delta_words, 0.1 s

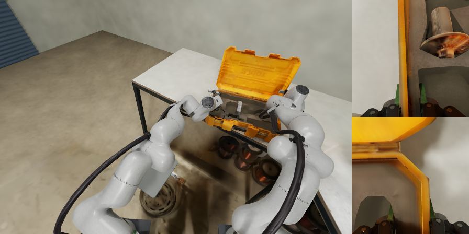R 759 840 821, 15 92 37, 94 -1 -35, 41. L 278 842 867, 26 73 63, 92 1 -38, 24. Camera 1938, 1 74 67, 100 -2 0

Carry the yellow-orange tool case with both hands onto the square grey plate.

R left 1 up 22 near 1 tipaway 1 cw 1 close 39 L left 1 up 27 away 1 tipaway 2 tipright 1 close 24
